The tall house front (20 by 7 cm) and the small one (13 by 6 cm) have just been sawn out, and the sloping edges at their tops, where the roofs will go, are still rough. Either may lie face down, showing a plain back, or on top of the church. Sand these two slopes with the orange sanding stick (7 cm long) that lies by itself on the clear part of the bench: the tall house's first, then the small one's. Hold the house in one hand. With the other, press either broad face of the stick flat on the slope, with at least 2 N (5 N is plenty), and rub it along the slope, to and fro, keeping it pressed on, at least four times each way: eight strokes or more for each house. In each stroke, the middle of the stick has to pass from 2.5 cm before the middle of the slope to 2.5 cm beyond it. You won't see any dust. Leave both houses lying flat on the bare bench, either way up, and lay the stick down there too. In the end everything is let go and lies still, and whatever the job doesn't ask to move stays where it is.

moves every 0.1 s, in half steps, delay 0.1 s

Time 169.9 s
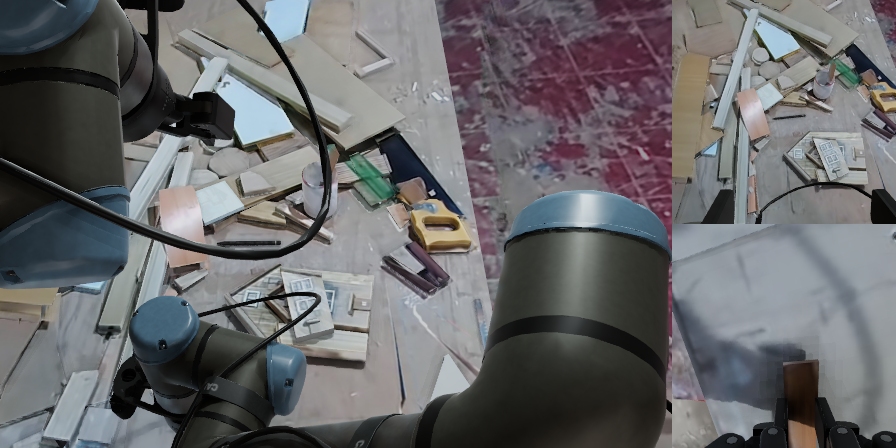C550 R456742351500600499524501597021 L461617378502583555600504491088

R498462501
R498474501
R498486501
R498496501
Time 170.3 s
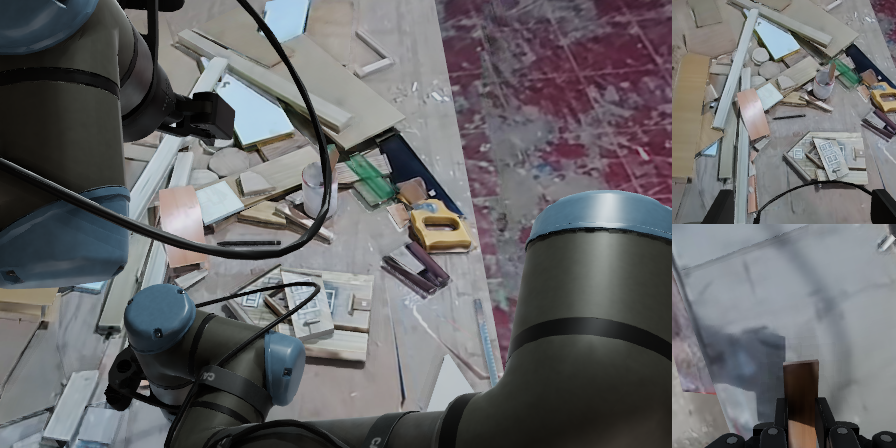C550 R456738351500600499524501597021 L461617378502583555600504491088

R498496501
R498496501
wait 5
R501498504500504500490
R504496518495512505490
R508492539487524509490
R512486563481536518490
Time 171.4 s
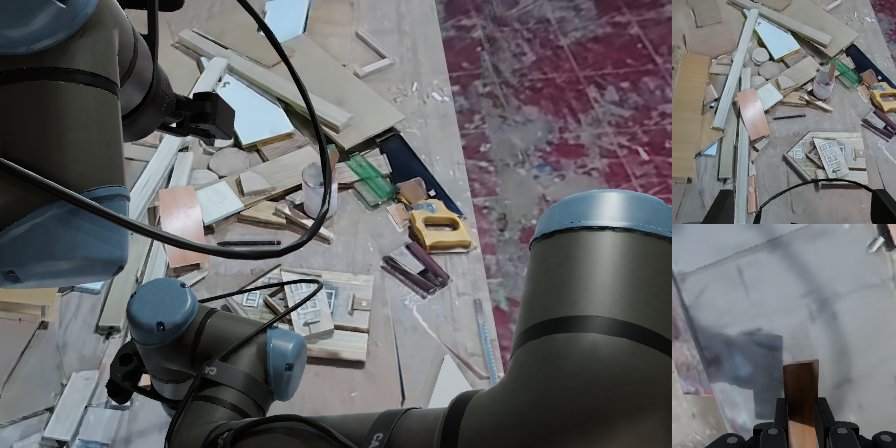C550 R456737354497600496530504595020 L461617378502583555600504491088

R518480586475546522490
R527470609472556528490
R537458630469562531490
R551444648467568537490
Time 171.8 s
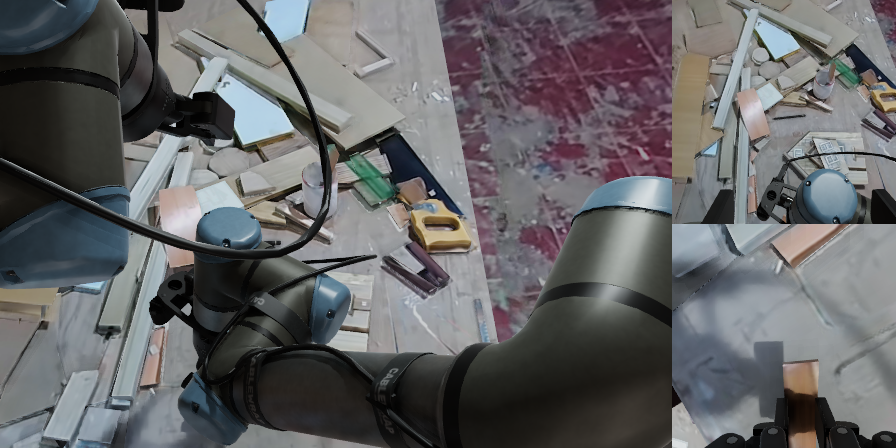C550 R461731372477596484557526578020 L461617378502583555600504491088

R570432662468570543490
R594418675469570547490
R619408679470568548490
R643396677474566551490
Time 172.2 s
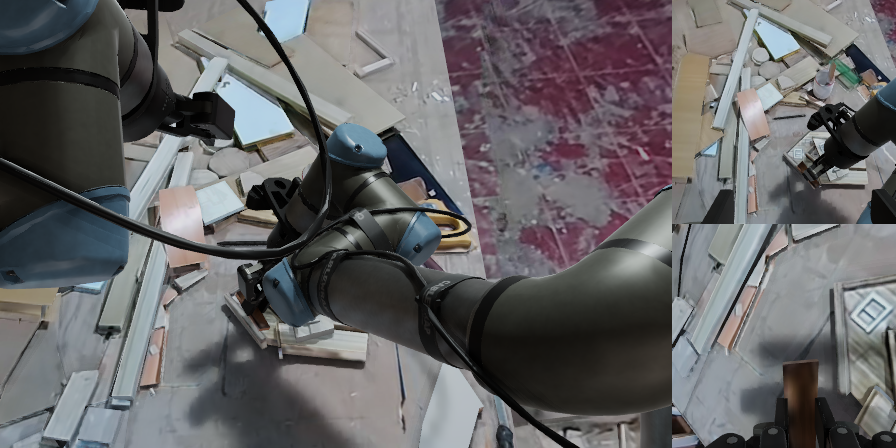C550 R476716403444581483571558540020 L461617378502583555600504491088

R667390665478564552490
R687386650482558553490
R699388629484552550490
R701392606490546545490
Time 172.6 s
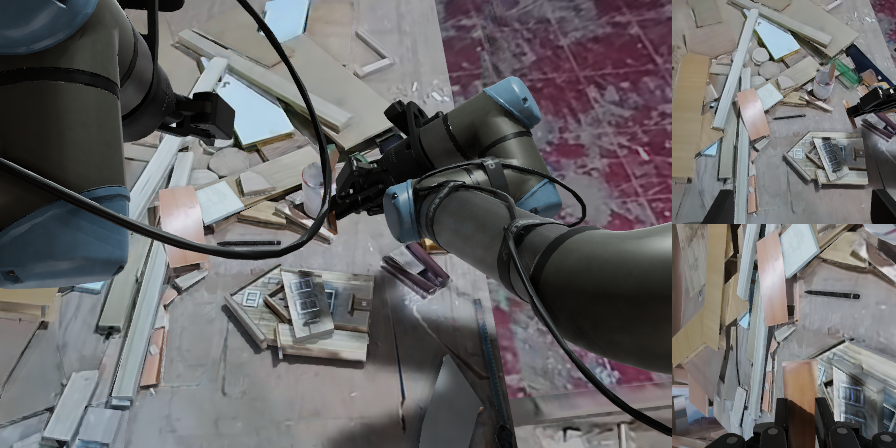C550 R509695432417556501556582507020 L461617378502583555600504491088

R696400580493540542490
R679412557496534536490
R652430537498526531490
R615448521499518520490
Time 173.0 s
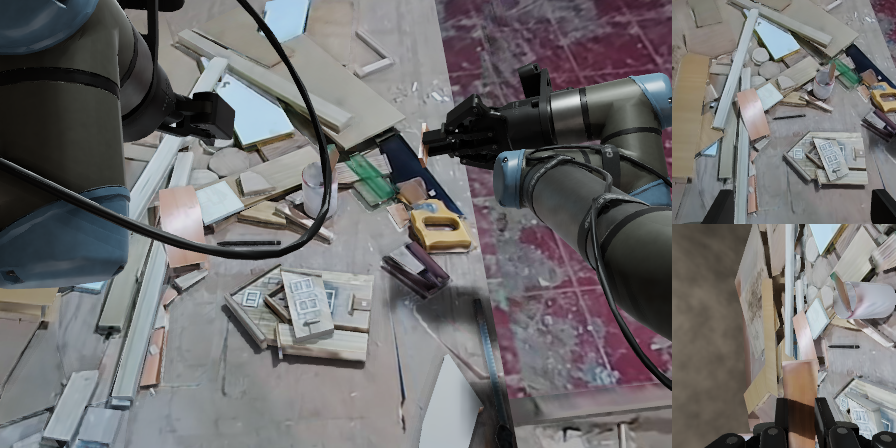C550 R542678444409536520535593494020 L461617378502583555600504491088

R572470511499510512490
R530490504498504506490
R508500502
hold
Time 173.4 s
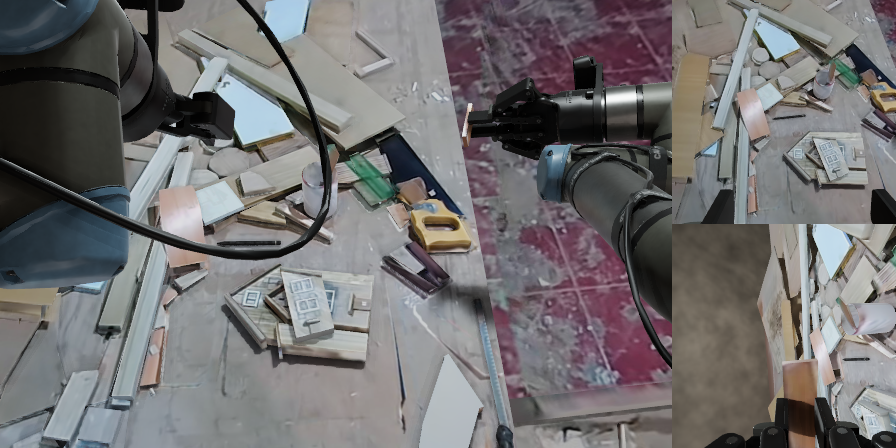C550 R551674445408530524529595492020 L461617378502583555600504491088

hold
hold
hold
hold
hold
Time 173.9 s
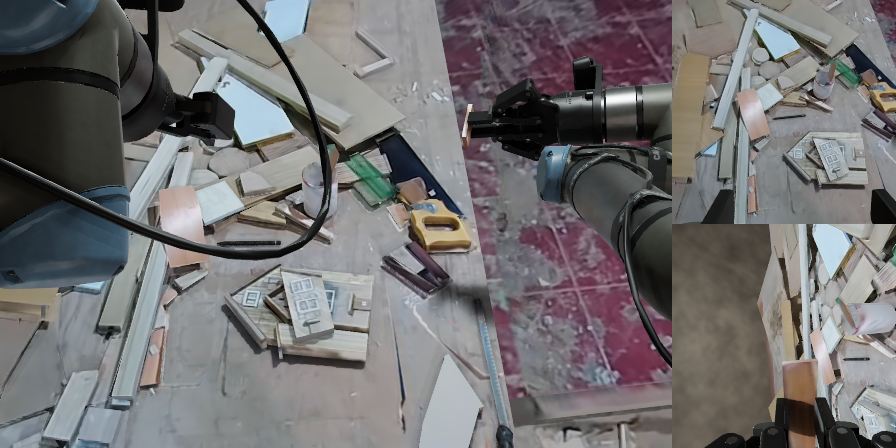C550 R551674445408530524529595492020 L461617378502583555600504491088

hold
L508514510496502499500
L533548538490506497500
L574602572481512495500
L624664594472518495500
L670720590464522494500
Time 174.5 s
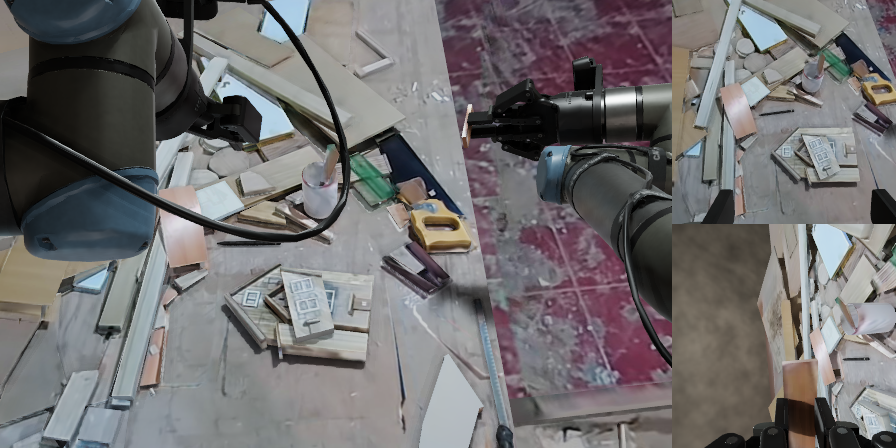C550 R551674445408530524529595492020 L473632388507588546599500485088

L625656552476514498500
L646682527473516501500
L677726496470518504500
L658704491472518505500
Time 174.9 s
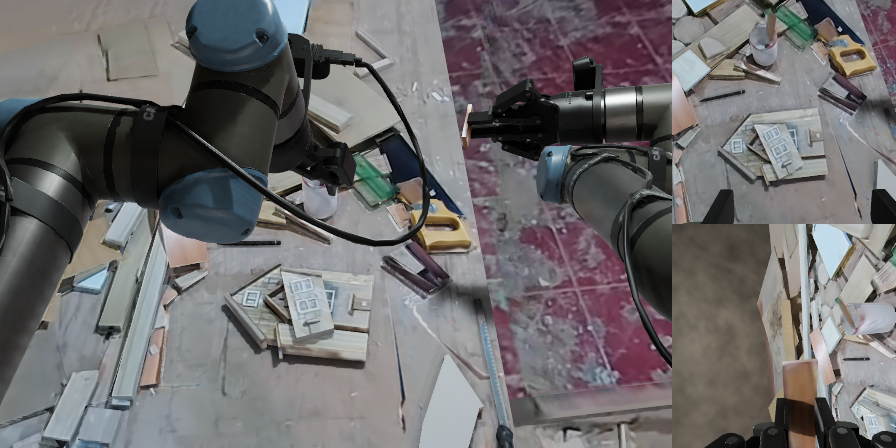C550 R551674445408530524529595492020 L503669396512595528596496473088

L652706452473516507500
L654726415474518512500
L638704419477516510500
L605680404482514514500
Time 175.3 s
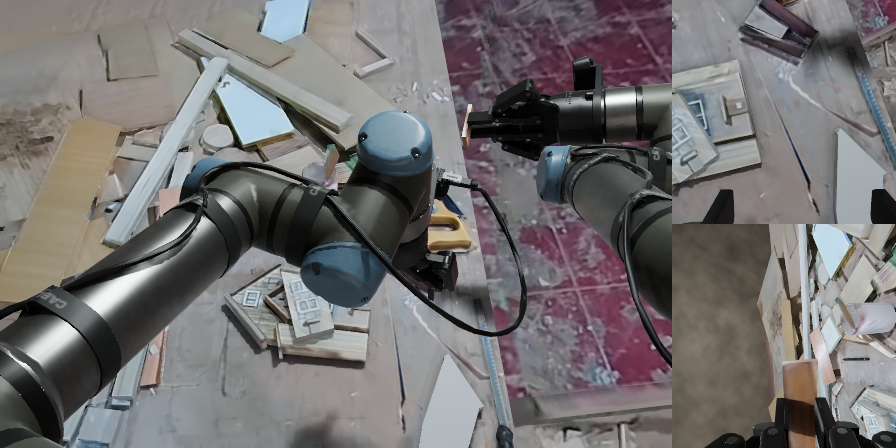C550 R551674445408530524529595492020 L531709383508599510593496463088

L589672394482512514500
L597700365481516518500
L551624410489510511500
L520554458497504505500
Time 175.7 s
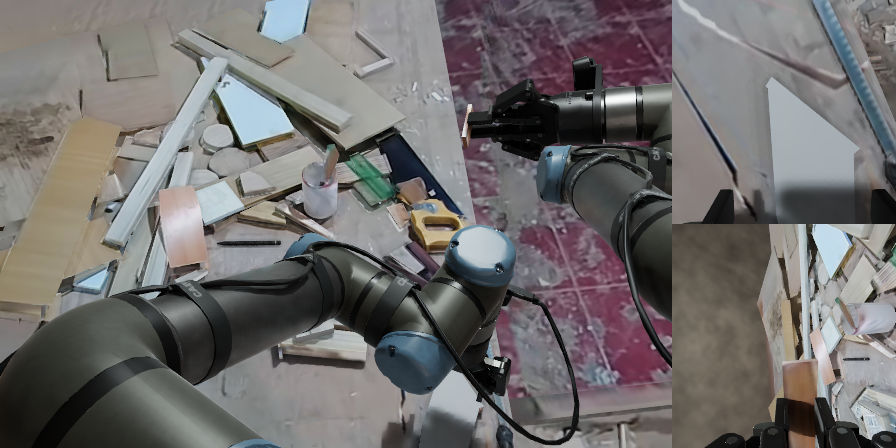C550 R551674445408530524529595492020 L545737364500600500590500457088

L503514490
hold
hold
hold
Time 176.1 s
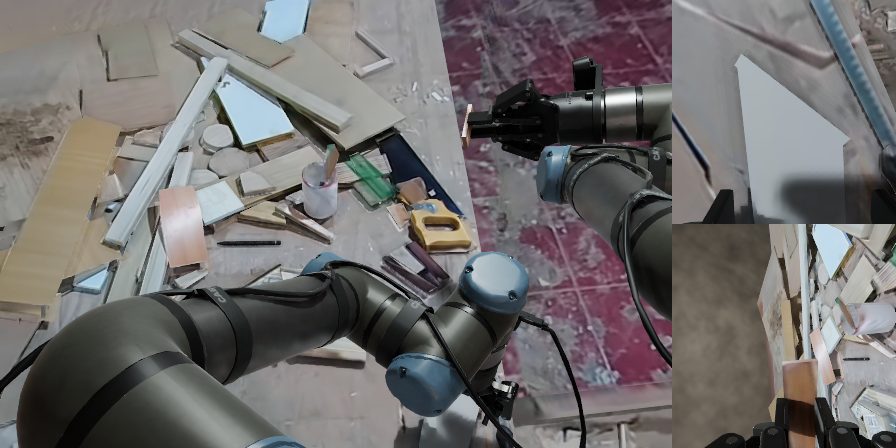C550 R551674445408530524529595492020 L545739363499600500590500457088

hold
L500508500
L498518499
L498526499
L496530499
L498530499
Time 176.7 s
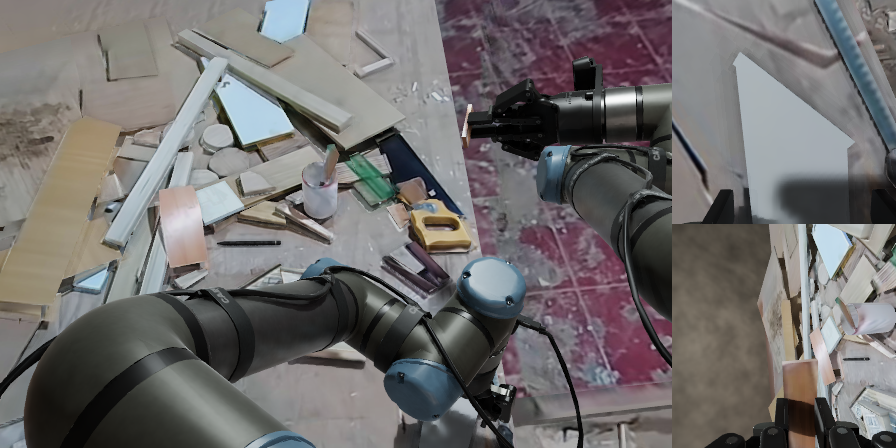C550 R551674445408530524529595492020 L545743363500600500590500457088

L498530499
L500528500
L498528499
L498518499
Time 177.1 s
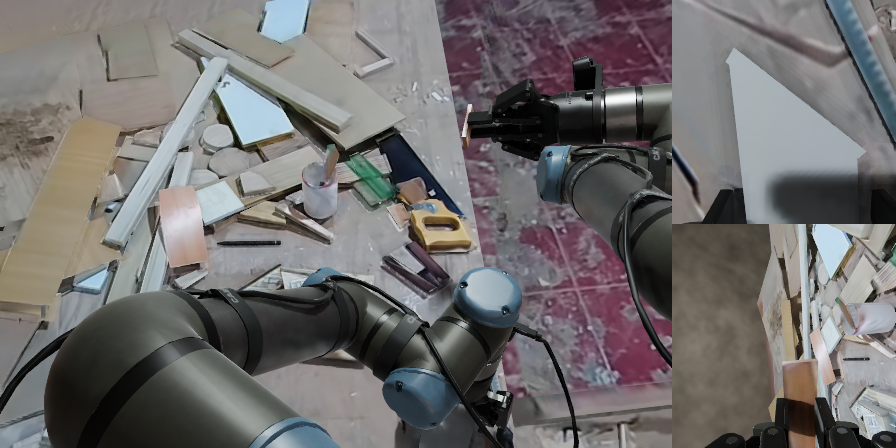C550 R551674445408530524529595492020 L545747363500600500590500457088

L498512499
L500508500
L500508500498500499460
L501506498498500499460
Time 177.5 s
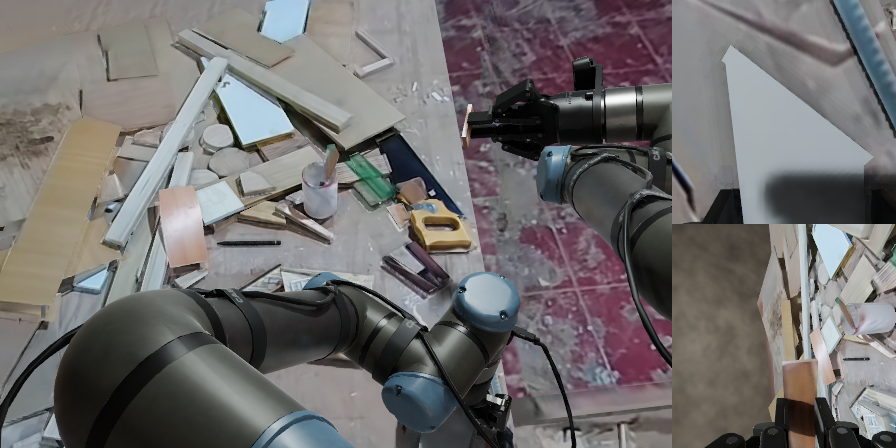C550 R551674445408530524529595492020 L545749363500600500590500457087

L501504498498500499460
L501502498499500502460
L501502498499500502460
L499504498499500502460
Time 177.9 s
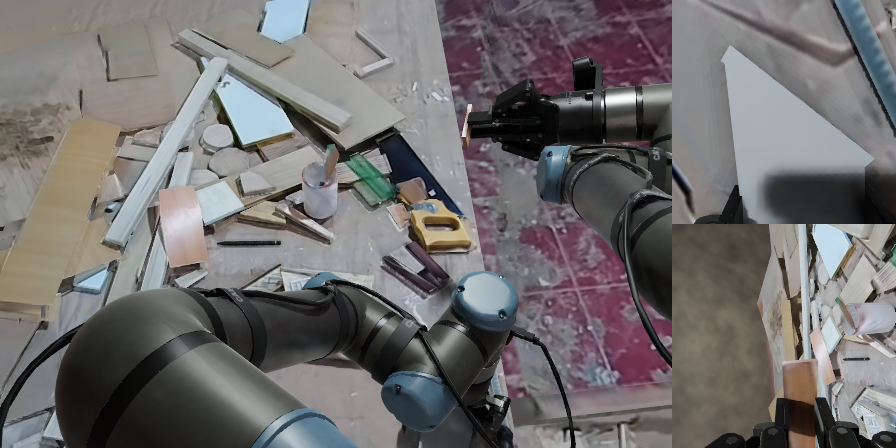C550 R551674445408530524529595492020 L545749363500600500590500457073

L498504499
L500502500
L500502500
L498502499
L498490499
L499478498
L500468500
L501464502
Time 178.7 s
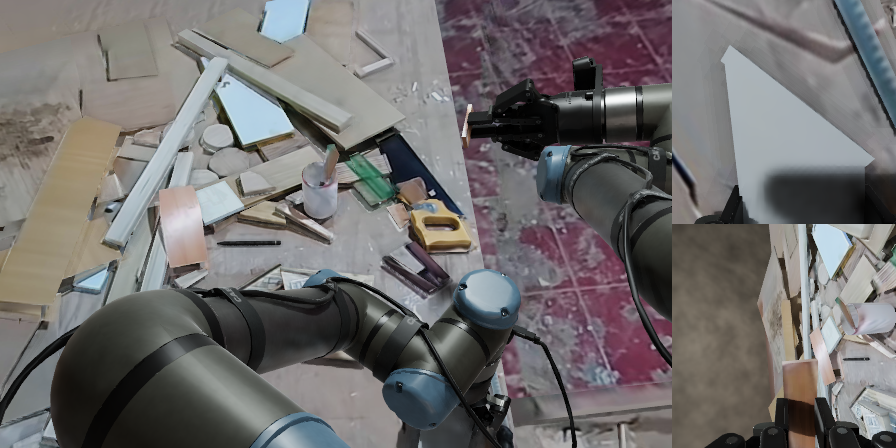C550 R551674445408530524529595492020 L544746363499600499590500457072

L501464502
L502464501
L502476501
L502488501
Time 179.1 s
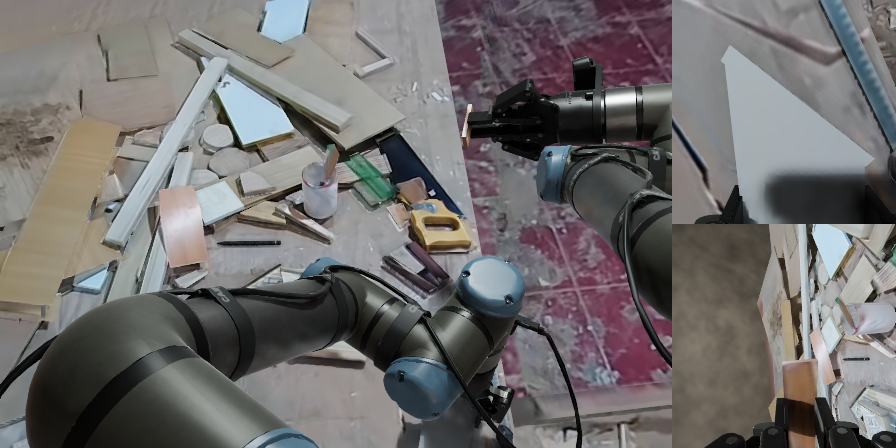C550 R551674445408530524529595492020 L544741363499600499590500457072

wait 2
L498496506
L495492517499504498490
L490486539497510497490
L484480558495514495490
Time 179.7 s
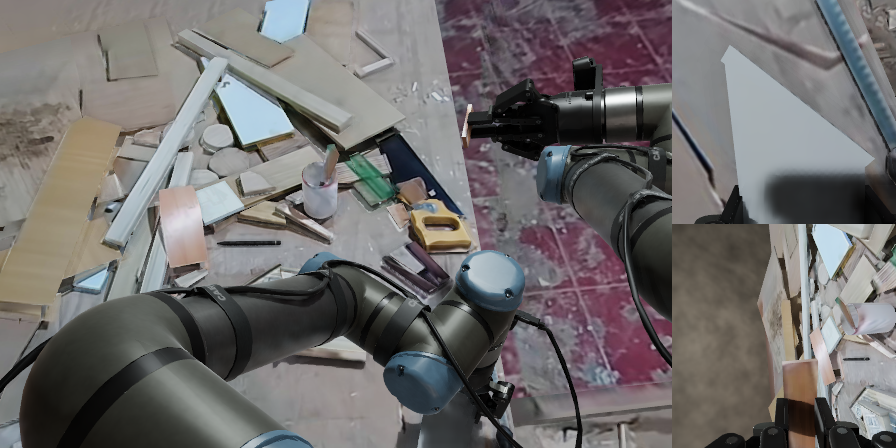C550 R551674445408530524529595492020 L544739366500600498589499455072

L477472577495518495490
L468468589494520492490
L460462603494524492490
L449458613494526490490
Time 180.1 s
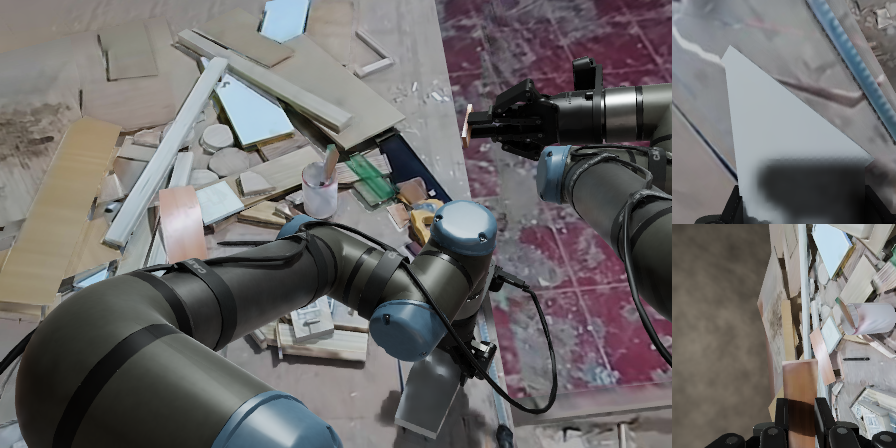C550 R551674445408530524529595492020 L539733381504600495583494444072

L438452620495528488490
L425448623495528486490
L417444623498530485490
L407442620500530484490
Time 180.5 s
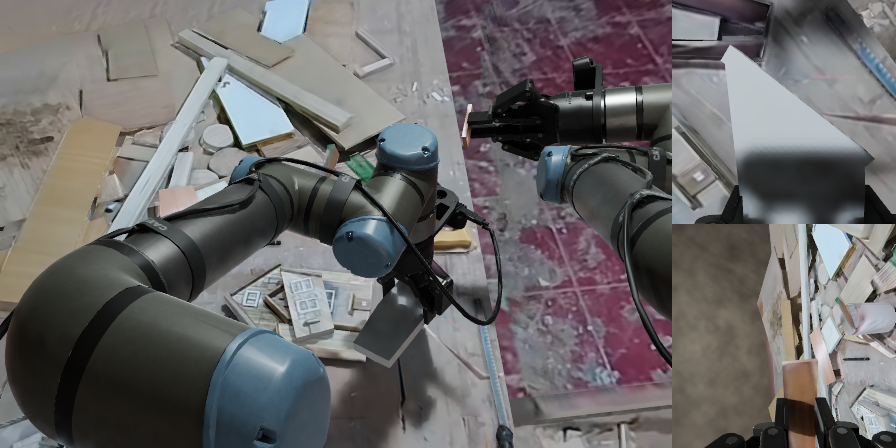C550 R551674445408530524529595492020 L526724403511599491571486430072

L400440616503530482490
L394440608502528484490
L390440599504528485490
L391442589504526485490
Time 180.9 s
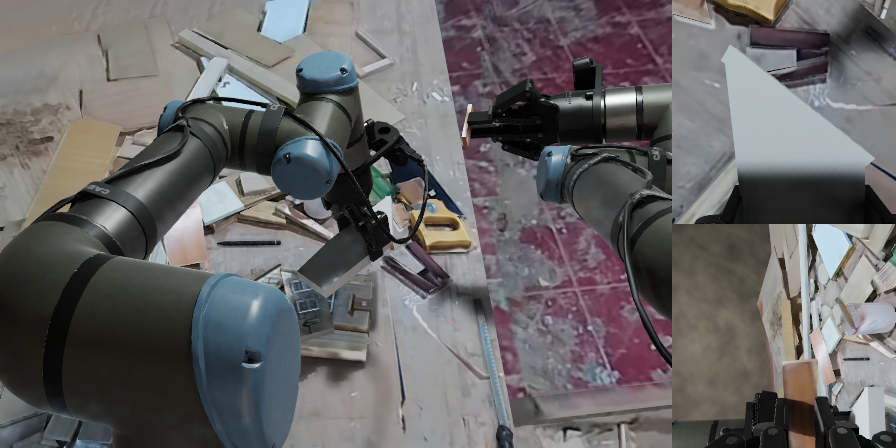C550 R551674445408530524529595492020 L507712423519598490555481418072

L396448578506524485490
L403452567508522488490
L415458554507518489490
L426466542506516491490
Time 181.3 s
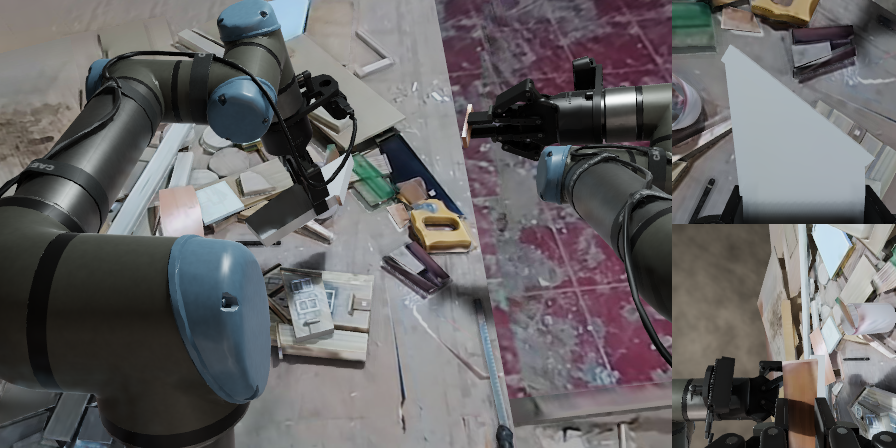C550 R551674445408530524529595492020 L489702436526596491541481411072

L446476531504510493490
L466488518503506495490
L485496508
L496502501
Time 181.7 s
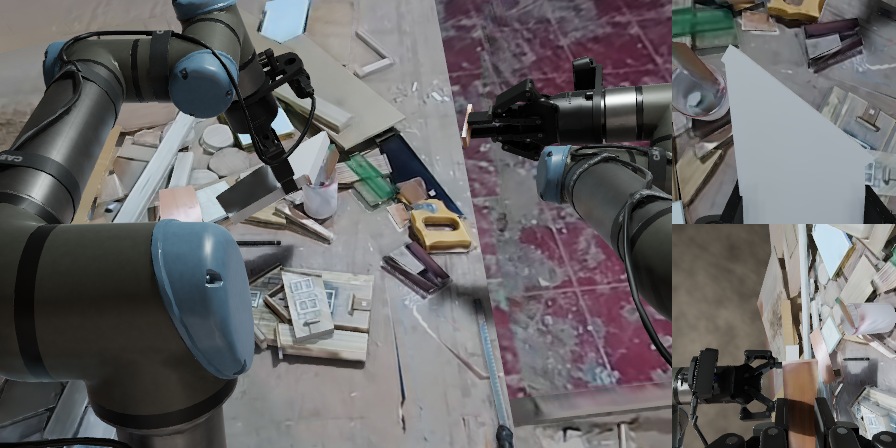C550 R551674445408530524529595492020 L482699440529595492536482408072

hold
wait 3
R492502500
R472512503501500498490
R441526505499498496490
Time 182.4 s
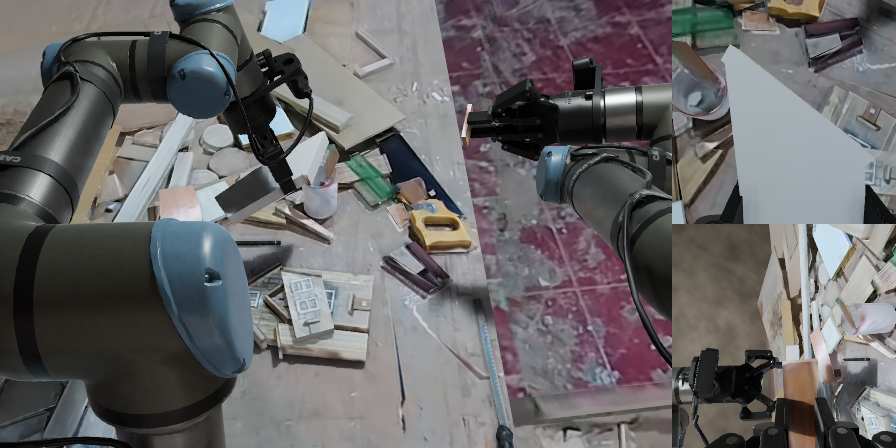C550 R550674445408531524530595492020 L482699440529595492536482408072

R412540505500498494490
R390546501500498494490
R374550497
R365548493
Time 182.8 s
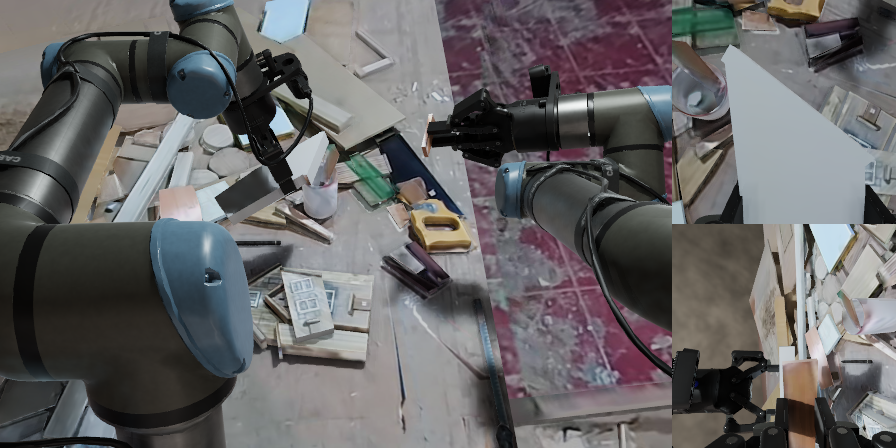C550 R531682446409534523533594493020 L482699440529595492536482408072

R363544486
R367536478499500504490
R379530473500502506490
R398522472500502506490
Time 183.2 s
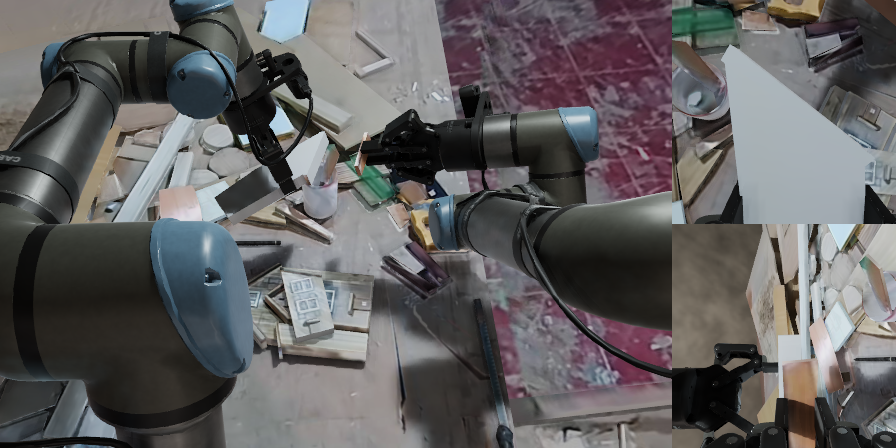C550 R507689443408532523531595492020 L482699440529595492536482408072

R422516475500502506490
R451510483
R478506490
R495502497
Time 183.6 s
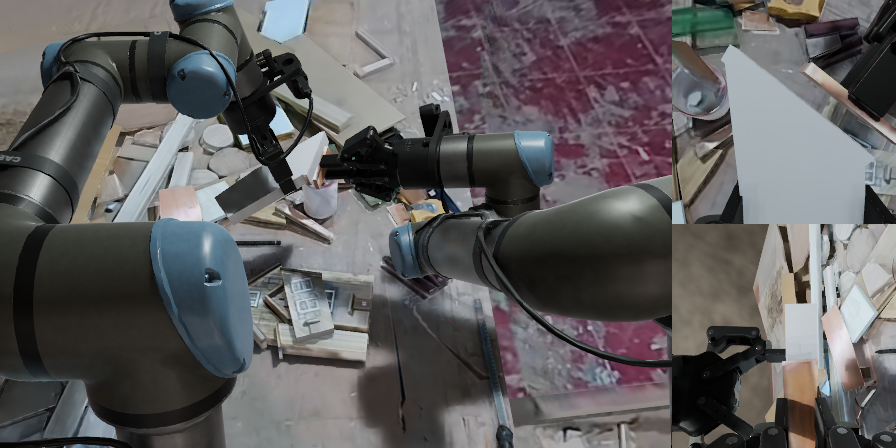C550 R497691439408529524528596492020 L482699440529595492536482408072

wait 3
R490502499
R482506499501498498490
R477508502
R482506504
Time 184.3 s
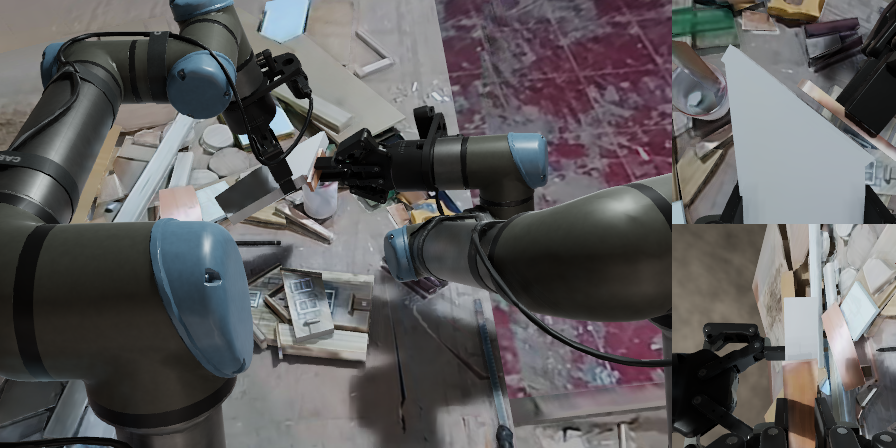C550 R494692439408530523529595493020 L482699440529595492536482408072

R488504505
R493502502
R495502503
R496502501
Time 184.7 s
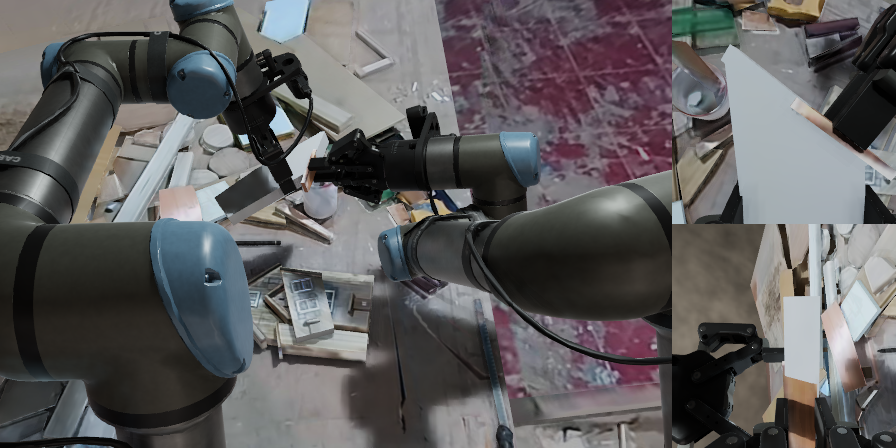C550 R493692440408530523529595493020 L482699440529595492536482408072

R498502501
R498500501
R498500506
R500500508
R501502511
R504502509
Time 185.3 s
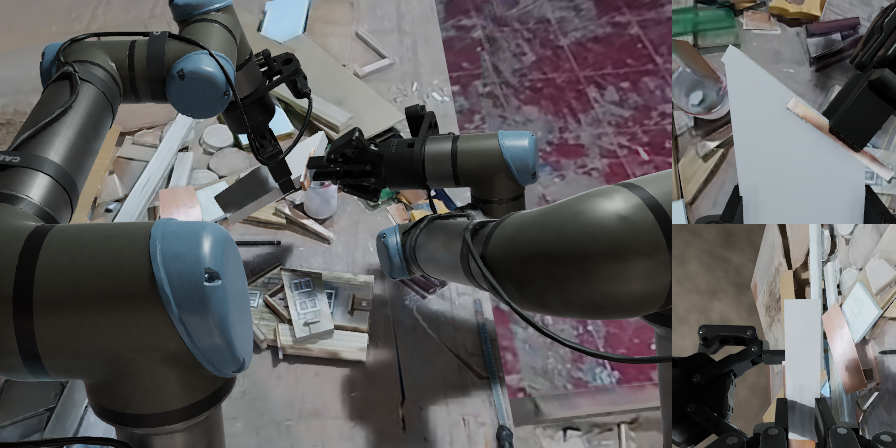C550 R492692441408530523529595493020 L482699440529595492536482408072

R503502511
R503502511
R503502511
R503500511
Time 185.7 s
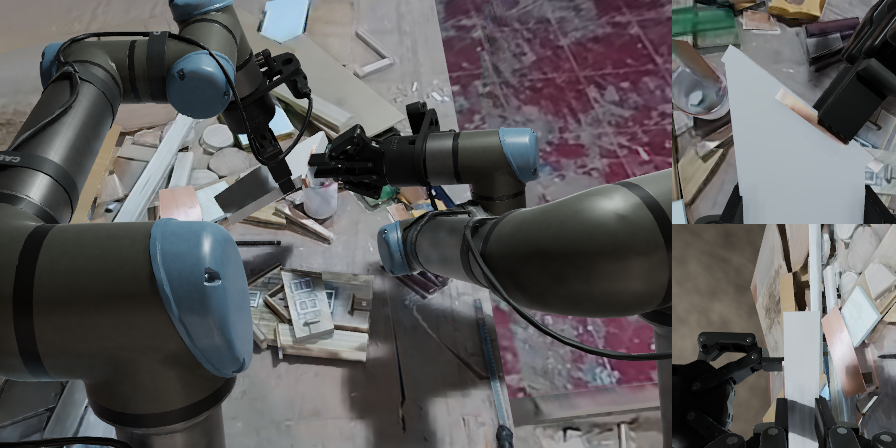C550 R493692443408530523529595493020 L482699440529595492536482408072

R503500511
R503500511
R501502511
R501502511
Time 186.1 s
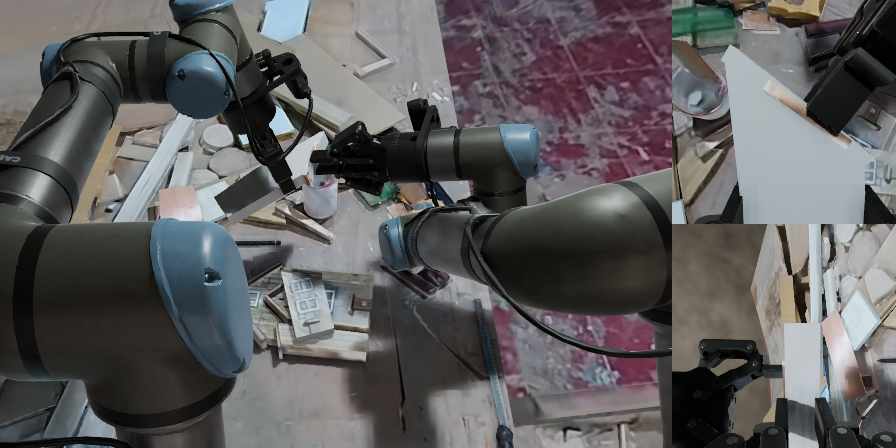C550 R494692444408530523529595493020 L482699440529595492536482408072

R501502511
R503502511
R503502511
R503502511
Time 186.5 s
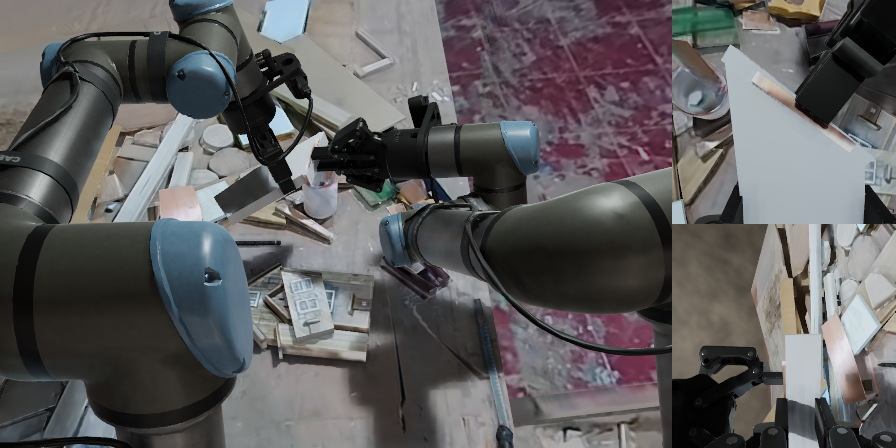C550 R494692446408530523529595493020 L482699440529595492536482408072

R503502511
R503502511
R501502511
R501502511
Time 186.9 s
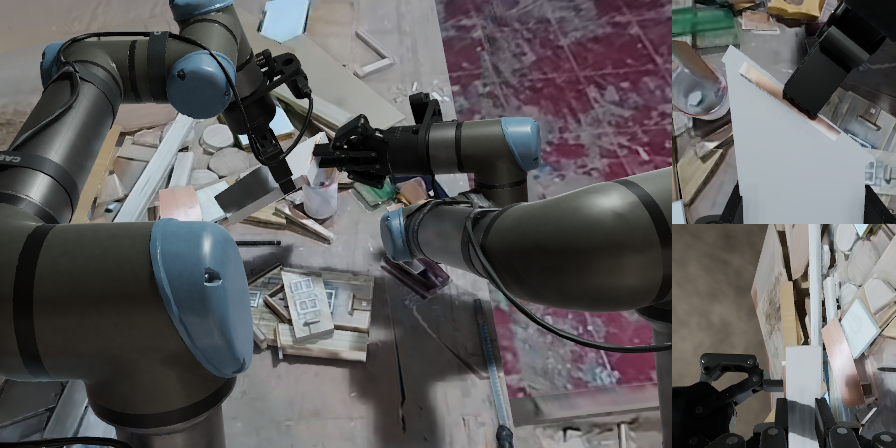C550 R494692448408530523529595493020 L482699440529595492536482408073

R501500513
R503500513
R503502511
R503502511
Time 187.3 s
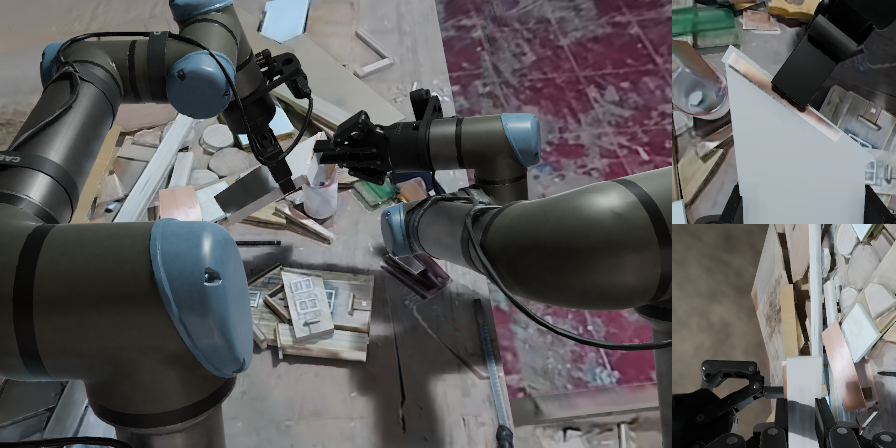C550 R495692450408530523529595493020 L482699440529595492536482408073

R502502509
R502502509
R500502506
R502502507
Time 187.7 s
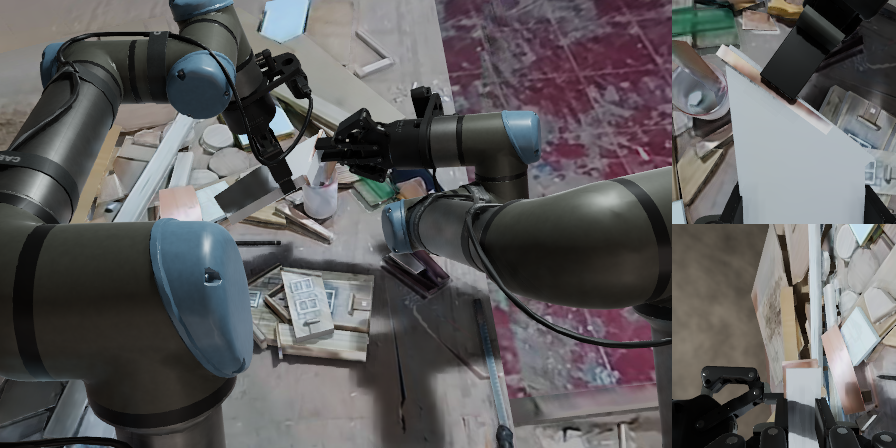C550 R495692451408530523529595493020 L482699440529595492536482408073

R500502506
R500502506
R500500506
R500500506
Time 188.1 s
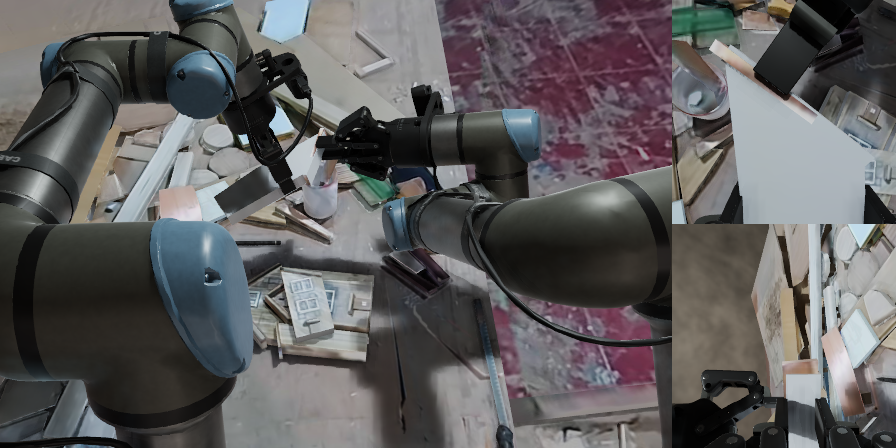C550 R495692452408530523529595493020 L482699440529595492536482408073

R500502506
R500502506
R502502507
R502502507
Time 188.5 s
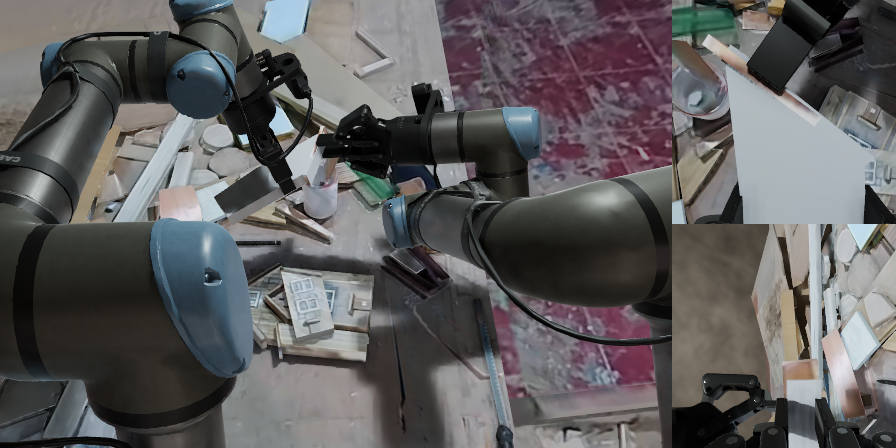C550 R496692453408530523529595493020 L482699440529595492536482408073

R500502506
R500502506
R501500504
hold
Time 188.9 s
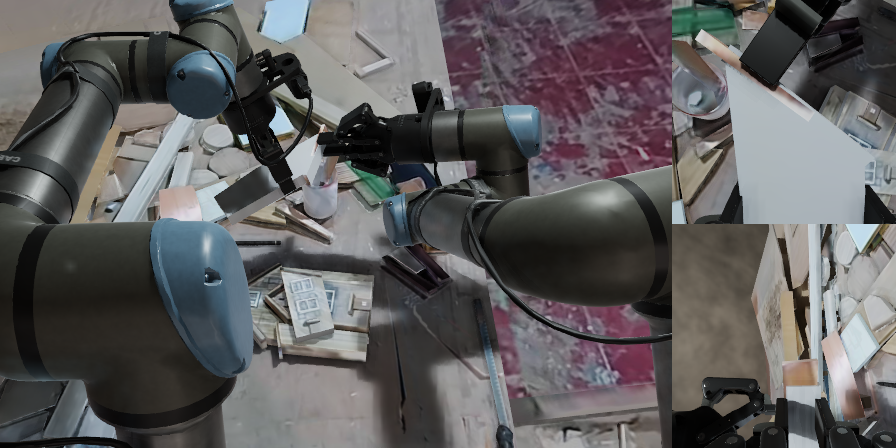C550 R496692454408530523529595493020 L482699440529595492536482408073

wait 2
R497500495
R494500490
R493500486
R492498483
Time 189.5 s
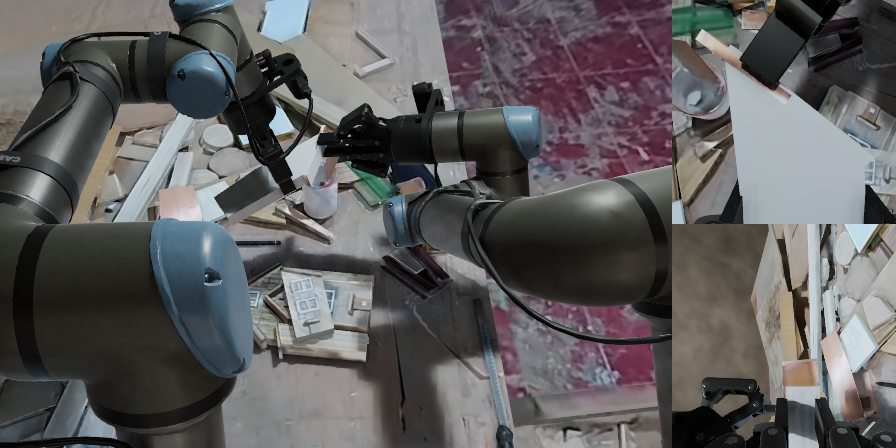C550 R496692453408530524529595493020 L482699440529595492536481409073

R492498483
R492498483
R492498483
R493498481
